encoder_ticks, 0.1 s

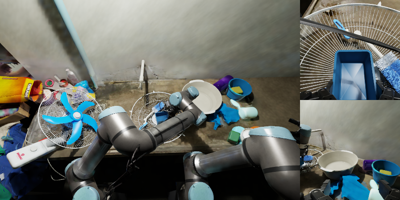R joints -3 -66 74 -44 -40 29, 315 -771 313, 79 48 -38, 52 -85 0, 87. L joints 33 -46 64 -80 -78 22, 500 -154 75, -8 50 -86, 99 15 0, 74. Camera 5 -29 1058, 55 -2 -84, -3 -100 0
2016,1299,2895,1543,1594,2379,87,2423,1522,2776,1142,1158,2294,74

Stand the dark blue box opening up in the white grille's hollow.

2016,1299,2895,1543,1594,2379,88,2424,1529,2786,1126,1158,2295,34
